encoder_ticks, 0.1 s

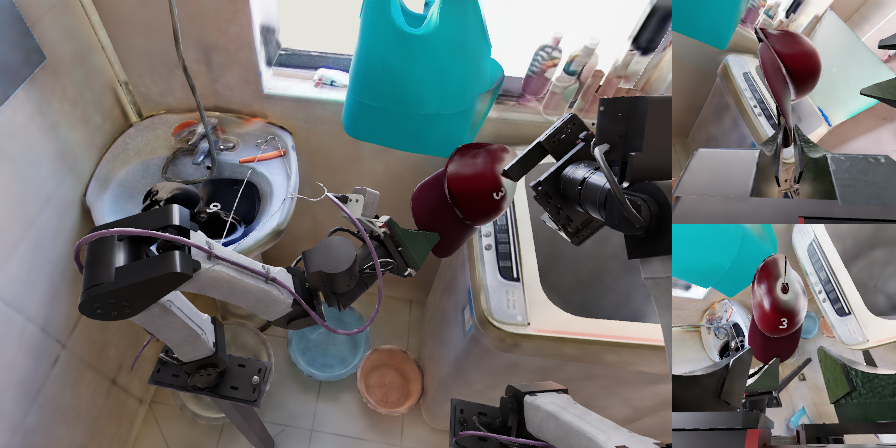R joints 15 60 86 -66 7 48, 244 -198 825, 77 9 -63, -34 -78 -53, 86. L joints -65 82 27 62 -29 -38, 228 -75 705, 80 -59 11, -50 -57 65, 12. Camera -200 -7 1288, 58 12 -80, 19 -98 0
2222,2727,3028,1300,2126,2593,86,1307,2979,2358,2748,1722,1617,12

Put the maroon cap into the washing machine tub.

2239,2727,2988,1310,2101,2651,87,1306,2981,2358,2745,1723,1617,0
